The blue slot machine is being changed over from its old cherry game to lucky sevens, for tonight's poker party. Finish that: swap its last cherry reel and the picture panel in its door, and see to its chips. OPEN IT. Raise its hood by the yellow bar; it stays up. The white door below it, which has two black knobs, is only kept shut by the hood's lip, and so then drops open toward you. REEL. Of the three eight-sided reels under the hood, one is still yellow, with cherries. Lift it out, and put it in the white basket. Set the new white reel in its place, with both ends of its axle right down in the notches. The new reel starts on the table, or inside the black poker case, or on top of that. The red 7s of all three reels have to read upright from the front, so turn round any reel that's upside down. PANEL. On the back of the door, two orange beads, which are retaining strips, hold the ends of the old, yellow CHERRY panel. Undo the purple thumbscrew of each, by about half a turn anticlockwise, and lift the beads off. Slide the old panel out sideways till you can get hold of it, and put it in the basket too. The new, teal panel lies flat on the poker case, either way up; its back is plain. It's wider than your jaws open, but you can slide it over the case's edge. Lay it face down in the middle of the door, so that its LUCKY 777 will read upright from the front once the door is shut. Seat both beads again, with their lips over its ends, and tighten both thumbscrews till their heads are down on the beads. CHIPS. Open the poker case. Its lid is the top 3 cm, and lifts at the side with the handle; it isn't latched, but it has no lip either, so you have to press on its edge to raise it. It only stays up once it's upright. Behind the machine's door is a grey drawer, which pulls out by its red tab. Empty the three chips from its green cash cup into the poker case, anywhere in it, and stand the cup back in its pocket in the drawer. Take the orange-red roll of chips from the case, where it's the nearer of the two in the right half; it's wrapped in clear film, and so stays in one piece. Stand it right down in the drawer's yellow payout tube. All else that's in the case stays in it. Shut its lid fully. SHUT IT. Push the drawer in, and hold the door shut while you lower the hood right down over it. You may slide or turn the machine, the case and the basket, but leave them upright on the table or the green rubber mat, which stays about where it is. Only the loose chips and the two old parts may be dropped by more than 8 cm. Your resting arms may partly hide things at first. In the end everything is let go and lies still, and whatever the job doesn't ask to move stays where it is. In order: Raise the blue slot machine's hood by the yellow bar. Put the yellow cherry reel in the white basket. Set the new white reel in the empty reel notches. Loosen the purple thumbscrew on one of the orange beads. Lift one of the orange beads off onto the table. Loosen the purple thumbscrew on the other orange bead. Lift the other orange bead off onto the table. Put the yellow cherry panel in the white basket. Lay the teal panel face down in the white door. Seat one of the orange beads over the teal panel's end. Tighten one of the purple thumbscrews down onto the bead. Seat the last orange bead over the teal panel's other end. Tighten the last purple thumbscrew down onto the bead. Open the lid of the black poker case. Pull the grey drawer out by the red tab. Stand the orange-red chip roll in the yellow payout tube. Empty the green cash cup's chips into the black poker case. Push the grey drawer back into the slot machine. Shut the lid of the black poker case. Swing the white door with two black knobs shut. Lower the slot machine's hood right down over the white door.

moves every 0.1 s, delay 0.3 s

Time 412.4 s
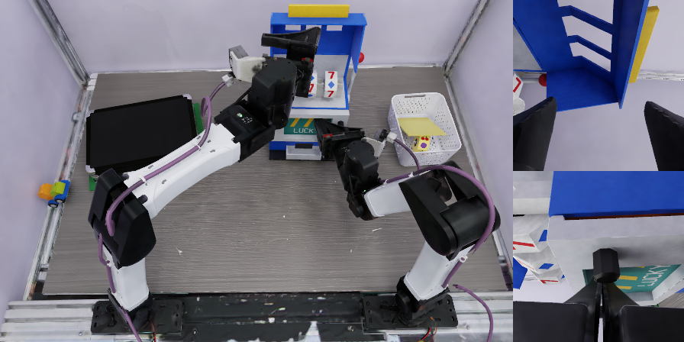C561 R535700400485509598501600491000 L524647405521509597503400508085

L500486533502501499500
L498491521502501499500
L497498513502500499500
L498505504501501500500
L498511501500500501500
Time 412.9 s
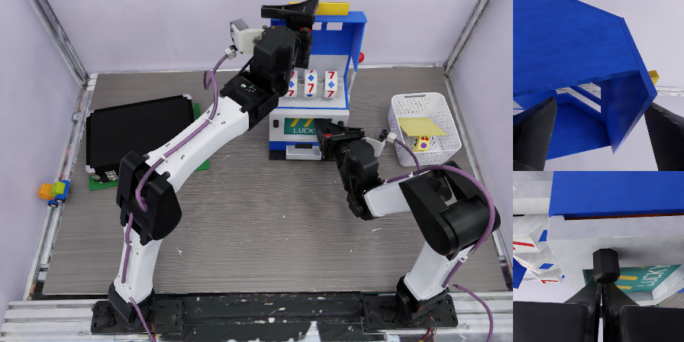C561 R535700400485509598501600491000 L524644422520506598500400506085

L498511501
L496509502
L496512497497500503500
L496513491496499503500
L496515486495499503500
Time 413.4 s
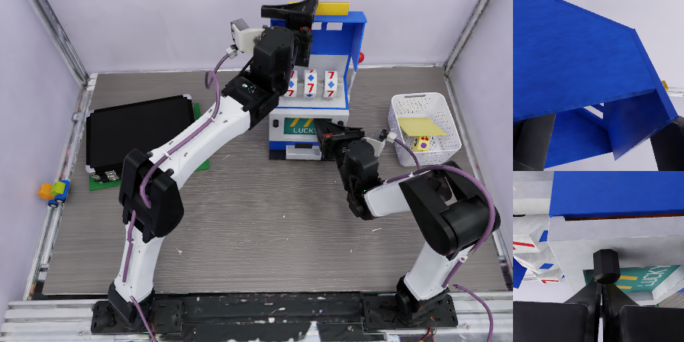C561 R535700400485509598501600491000 L525645423521504598499400505085

L496517482493499504500
L493519481491498505500
L493520479491498505500
L493522477490498506500
L493524475489498506500
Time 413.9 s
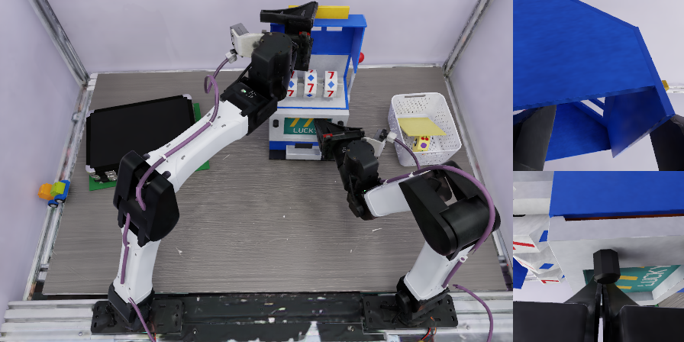C561 R535700400485509598501600491000 L525646420522504598498400504086

L493525474488498506500
L492525473488498506500
L493524474489499507500
L494522476490499507500
L495519483492499507500
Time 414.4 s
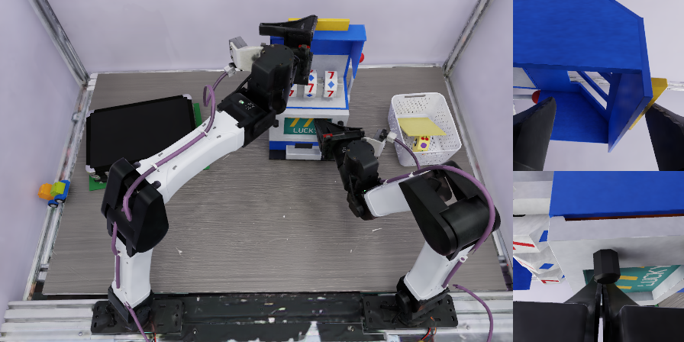C561 R535700400485509598501600491000 L524648411522509597498401510086

L495516489493499506500
L495514492494499506500
L495513493494500506500
L495513494494500506500
L495513494495500506500
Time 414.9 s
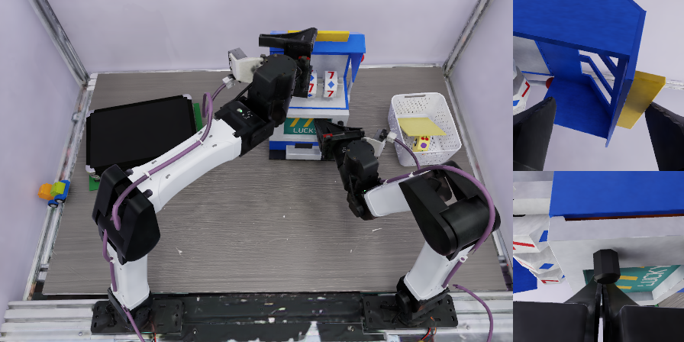C561 R535700400485509598501600491000 L524650406521514597499401515086

L496513495495499505500
L496512497496499504500
L497510499497499503500
L497509501498499503500
L498508502498499503500
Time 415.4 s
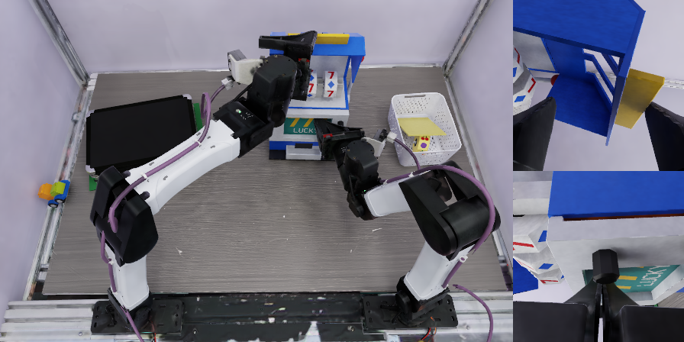C561 R535700400485510598501600490000 L524651404522517596501401517086

L498508502
L499507502
L499507502
L500507501
L500506501
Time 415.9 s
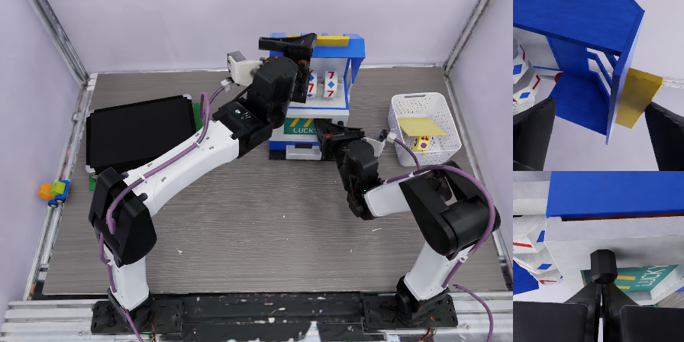C561 R535700400485510598501600490000 L523652403522518596502402518086

L500505501
L500505502
L500505501
L500505501
L500505501
L500505501
L500505501
L500504501
L500504501
L500504501
L498515491495499501500
L495526481490498502500
L494535471488499502500
L493540466487499502500
L495534469491500498494
L499516473498500492494
L501499480507500486488
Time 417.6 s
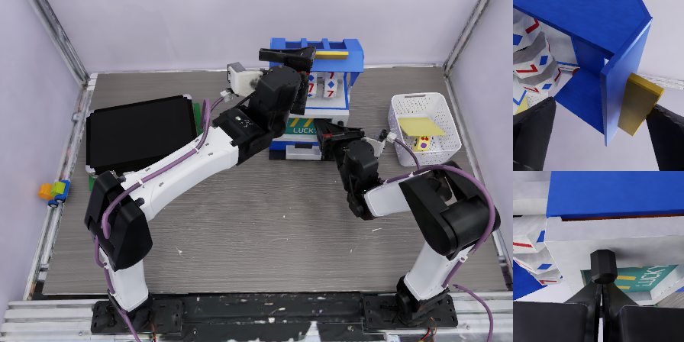C561 R535700400485510598501600490000 L522661398519528594508404527086

L503488487514500481488
L506484496518501479488
L509481503519501478488
L511478505518502479488
L512476508516502481488
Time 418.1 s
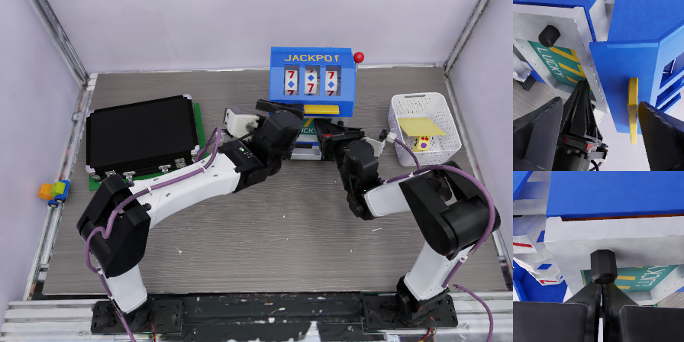C561 R535700400485510598501600490000 L517690389513543589520411541071

L514477510514502482490
L514484510512503486494
L513491508510503488500
L511496507508503490500
L509502505505503493500
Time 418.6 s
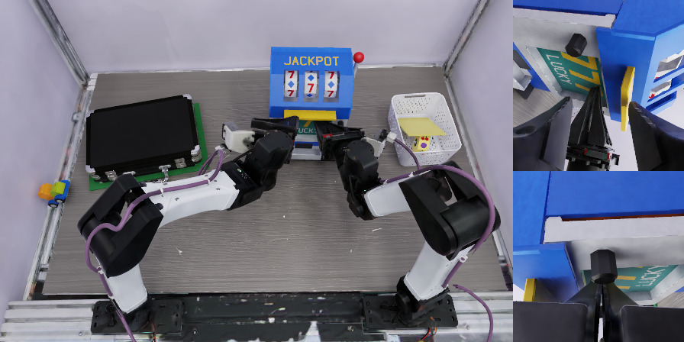C561 R535700400485510598501600490000 L516695389515533593512406532054

L507507505503503495500
L506507503501504496500
L506506502501504497500
L505506501500504498500
L504505501500503498500
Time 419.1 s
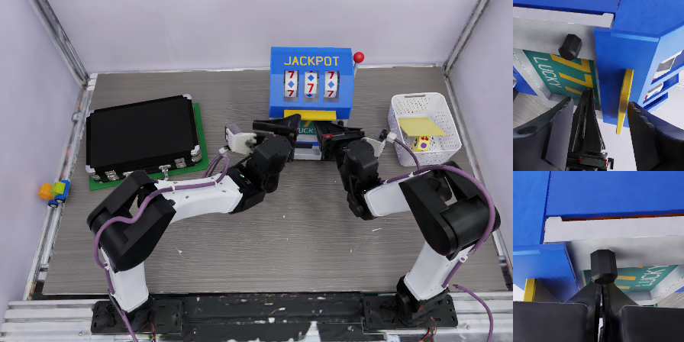C561 R535700400485510598501600490000 L518695391517526595506403525053

L504501499499503499500
L504496496499503499500
L502494489
L500492483
L497492472
L494492463
L497492463500503498500
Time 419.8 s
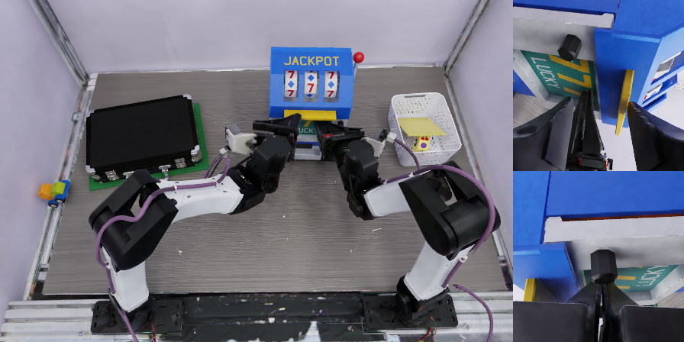C561 R535700400485510598501600490000 L518695391517525595505403524053

L503485469502503496500
L509456487508501487500
L511439498512500481500
L511435502513499479500
L511437503512499479500
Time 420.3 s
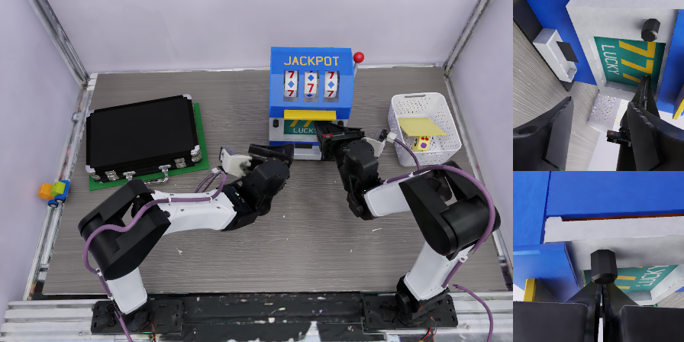C561 R535700400485510598501600490000 L513710379515539591522409536052

L512438503512499480500
L513438503512499479500
L512440503512499480500
L511449505510500482500
L510462506508500486500
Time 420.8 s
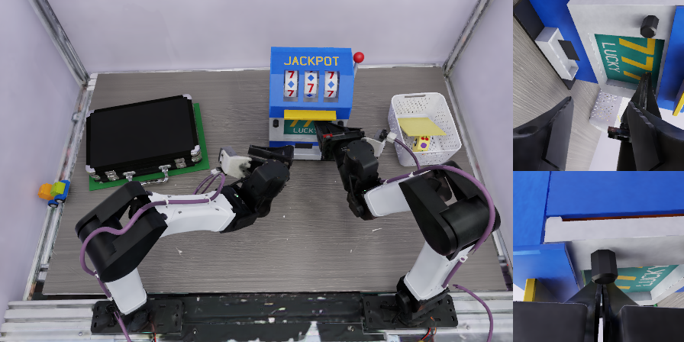C561 R535700400485510598501600490000 L513708378515538591522409535052

L509474506506500490500
L507482505505500493500
L505488504503500495500
L503495502502500498500
L502500501
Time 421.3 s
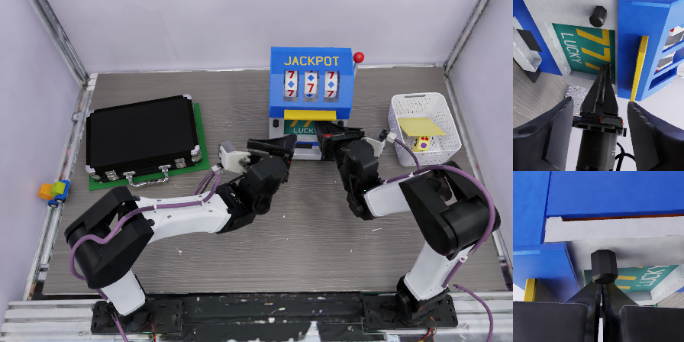C561 R535700400485510598501600490000 L515697378519530594510405528052

L501503501
L500505500
L500506500
L500506500
L500506500
